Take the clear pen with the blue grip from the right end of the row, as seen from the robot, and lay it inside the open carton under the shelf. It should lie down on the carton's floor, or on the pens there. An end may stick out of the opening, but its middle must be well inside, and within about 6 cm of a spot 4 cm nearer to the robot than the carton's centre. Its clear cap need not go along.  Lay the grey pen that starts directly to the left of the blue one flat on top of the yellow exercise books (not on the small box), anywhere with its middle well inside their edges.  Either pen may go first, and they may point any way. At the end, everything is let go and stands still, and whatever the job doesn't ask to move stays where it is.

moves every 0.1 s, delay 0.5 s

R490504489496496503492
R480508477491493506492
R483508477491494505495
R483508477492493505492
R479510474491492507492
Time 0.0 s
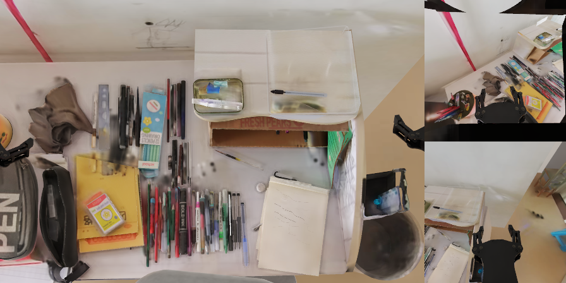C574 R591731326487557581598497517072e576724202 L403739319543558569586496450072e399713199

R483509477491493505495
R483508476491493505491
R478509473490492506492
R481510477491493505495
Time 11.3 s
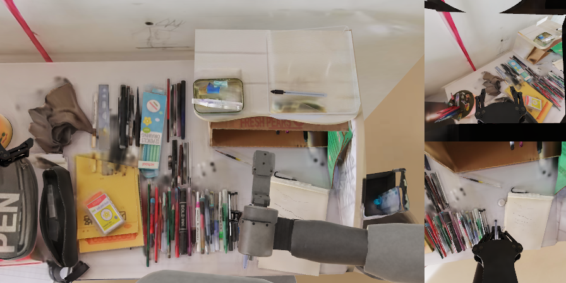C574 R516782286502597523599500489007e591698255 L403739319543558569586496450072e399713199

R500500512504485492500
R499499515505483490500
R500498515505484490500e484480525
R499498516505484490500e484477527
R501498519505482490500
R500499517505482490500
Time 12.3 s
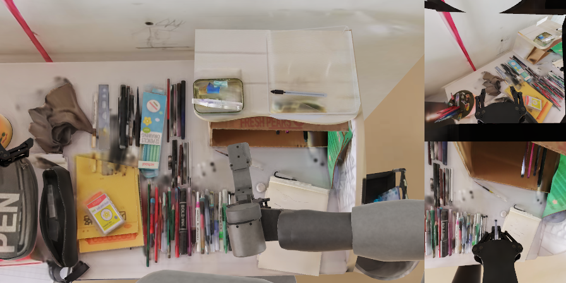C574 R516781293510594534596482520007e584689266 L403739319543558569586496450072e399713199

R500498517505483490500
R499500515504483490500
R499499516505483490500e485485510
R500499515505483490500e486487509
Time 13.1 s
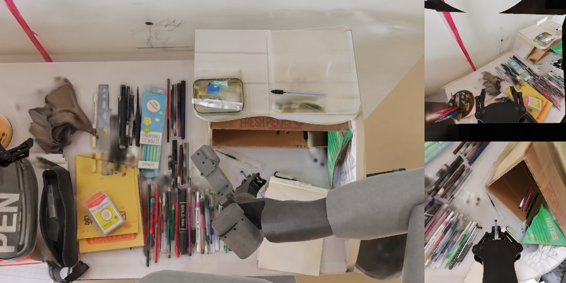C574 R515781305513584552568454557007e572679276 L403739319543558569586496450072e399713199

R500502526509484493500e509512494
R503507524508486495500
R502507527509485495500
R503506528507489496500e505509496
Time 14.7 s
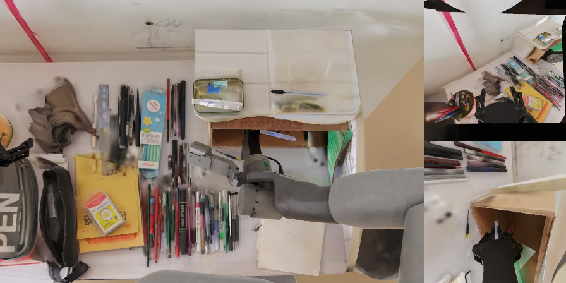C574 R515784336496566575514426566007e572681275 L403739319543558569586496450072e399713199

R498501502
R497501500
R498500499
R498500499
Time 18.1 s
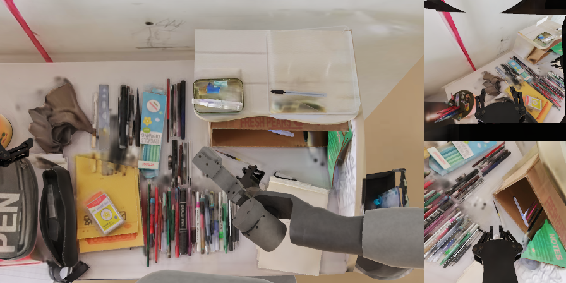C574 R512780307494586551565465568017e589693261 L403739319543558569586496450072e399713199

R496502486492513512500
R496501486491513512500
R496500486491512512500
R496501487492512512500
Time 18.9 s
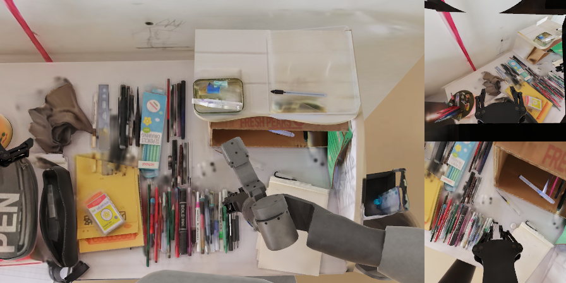C574 R508780296479592534591506542017e596698250 L403739319543558569586496450072e399713199

R498500492495508507500
R499501495497504504500
R498501495497504504500
R499500494497505505500e502504489
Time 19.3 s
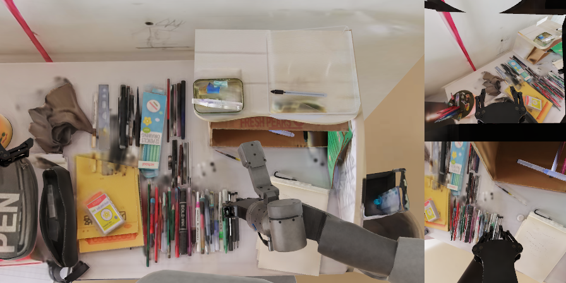C574 R506780291469591528594525524017e599699244 L403739319543558569586496450072e399713199

R499500493496506505500
R498501493496506505500
R498500495497504504500
R500501497498502502500
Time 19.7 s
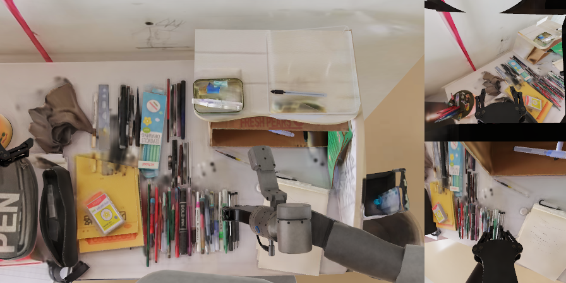C574 R505780288463590525593535513017e601700240 L403739319543558569586496450072e399713199

hold
hold
hold
R500502502
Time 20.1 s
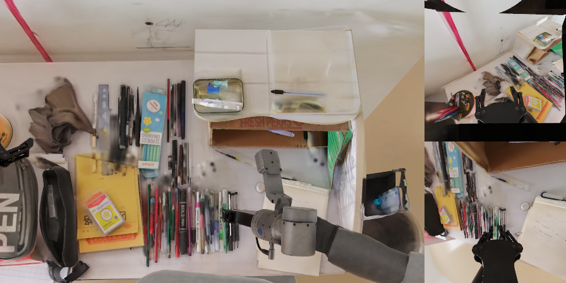C574 R504780286459588524591541504017e602701237 L403739319543558569586496450072e399713199

R500504504
R499504504
R499503504
R499503504
R499503505
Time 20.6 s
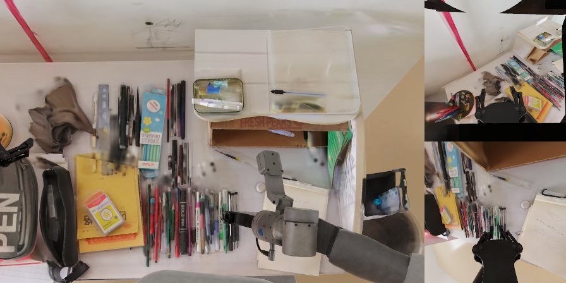C574 R505781286458588523591542503017e602701236 L403739319543558569586496450072e399713199

R499504504
R499505504
R498505502
R498506500
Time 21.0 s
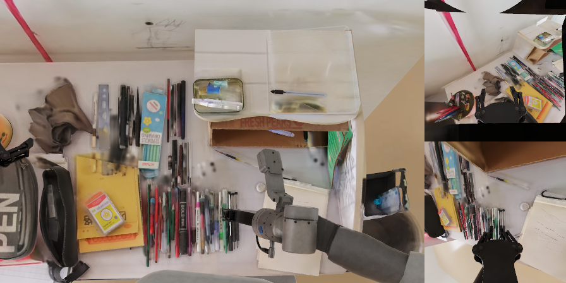C574 R505783287458588523591542502017e602702237 L403739319543558569586496450072e399713199

R498506499
R499506498
R498506498
R500500500
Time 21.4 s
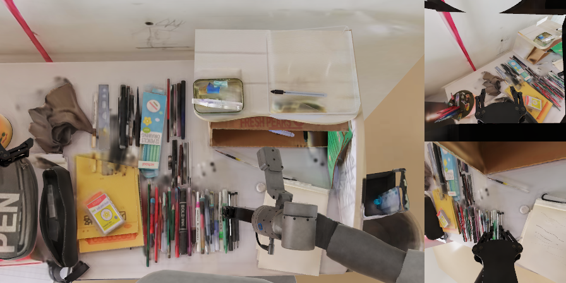C574 R505784289458588523591542502017e601702237 L403739319543558569586496450072e399713199

R500500500500500500500
hold
hold
R503501499
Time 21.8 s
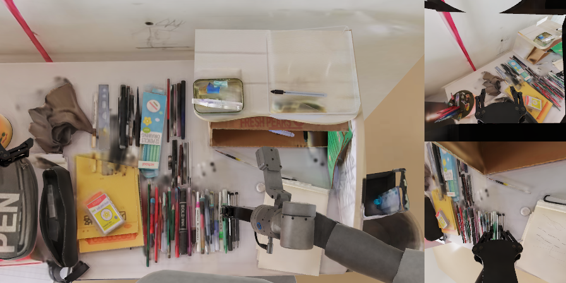C574 R504786289458588524590543502017e600703238 L403739319543558569586496450072e399713199

R505501499
R508501499
R508501499
R507501500
R506500500
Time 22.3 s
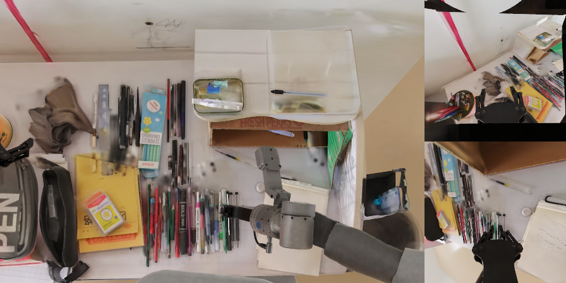C574 R504785290458587524590543502017e600703238 L403739319543558569586496450072e399713199

R504494500
R501487500
R502491500500502494500
R505497501500504488500
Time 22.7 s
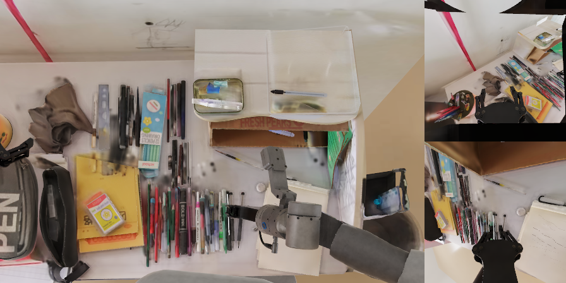C574 R507786290458587524590543502017e602702237 L403739319543558569586496450072e399713199

R501499499499504486500
R500500498499504486500
R500500498499504487500
R501500498499504487500
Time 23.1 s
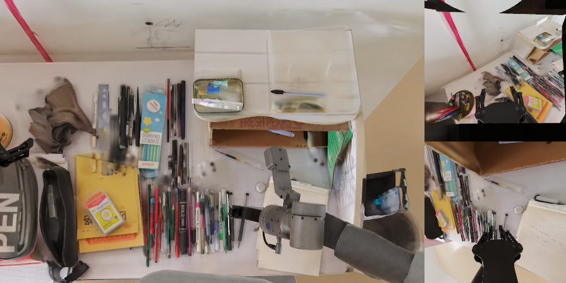C574 R509784289460589524591541501017e603701237 L403739319543558569586496450072e399713199

R502500499499504486500
R502501499499504486500
R499500500499502492500
R499498503e496491516
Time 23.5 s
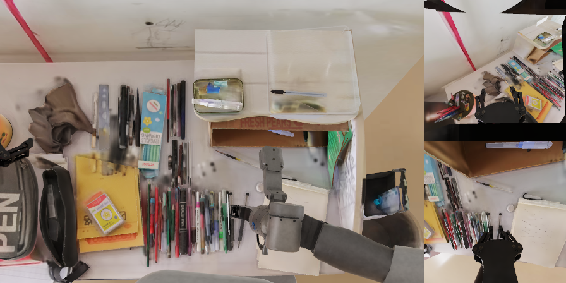C574 R512784289481595525598521494017e597704241 L403739319543558569586496450072e399713199

R500499502
hold
hold
hold
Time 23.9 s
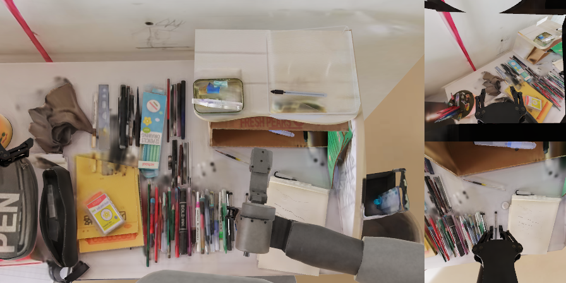C574 R513785288501597524599502487017e589707248 L403739319543558569586496450072e399713199

hold
hold
hold
hold
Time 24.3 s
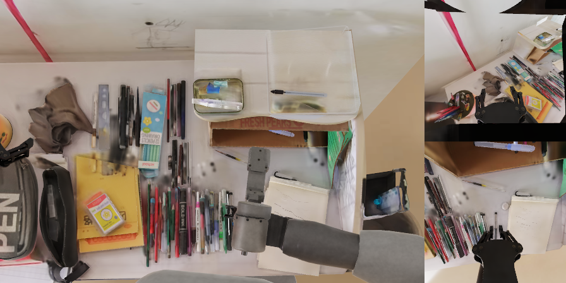C574 R513785288503597524599501488017e588705251 L403739319543558569586496450072e399713199

R501502498500502500500
R502504496500504499500
R502504496500504499500
R501504498
R501505500e499491511
R500505500e499488514
R502503503
R501504501
R500505500
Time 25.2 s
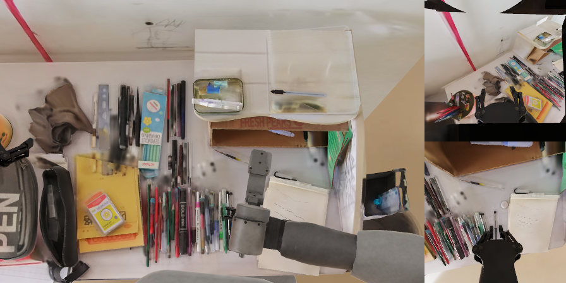C574 R513786287504597524599500483017e587704252 L403739319543558569586496450072e399713199

R500505500e498490511
R500500500
R500500500500500500500
R500500499
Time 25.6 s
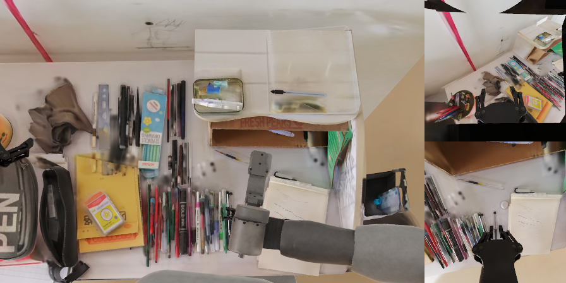C574 R513788287504597524599500483017e587701255 L403739319543558569586496450072e399713199

hold
R500501499500500500494
R500503499500500500494e499500501
R500503499500500500491
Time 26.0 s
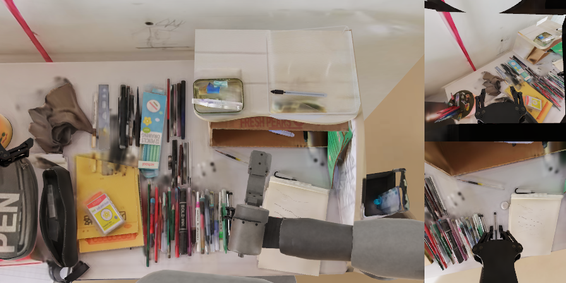C574 R513788288504597524598500482017e586699258 L403739319543558569586496450072e399713199

R500503499500500500494
R500502499499500500494
R500501499499500500495e499495505
R500501499500500500495e499495505
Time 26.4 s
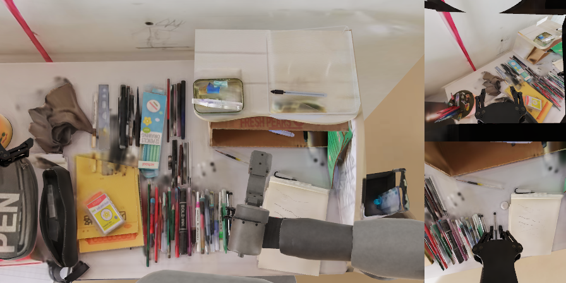C574 R513789288504597524598500482014e586699258 L403739319543558569586496450072e399713199

R500501499500499500495
R500501498500499500504
R500494498
R500488499
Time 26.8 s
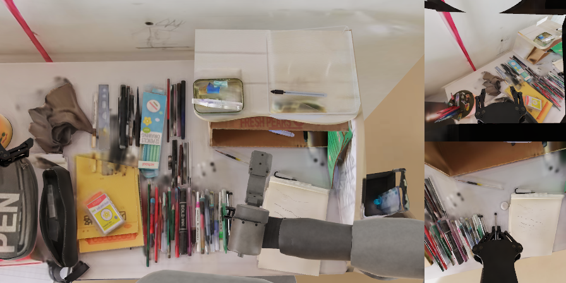C574 R513789288504597524598500481006e586699258 L403739319543558569586496450072e399713199

R501481500
R501477502e504483511
R500485502e502486510
R501494504
